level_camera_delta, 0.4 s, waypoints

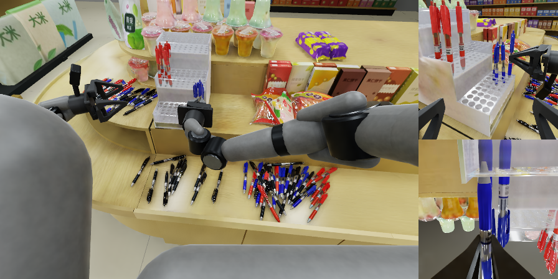R -29 395 556, 12 6 99, -99 -1 13, 10. L -269 360 536, 93 0 38, 38 0 -93, 90. Base. Camera 663, 0 72 70, 100 0 0

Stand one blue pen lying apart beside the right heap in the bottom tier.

R500518499500500500490 L500500500500500500501
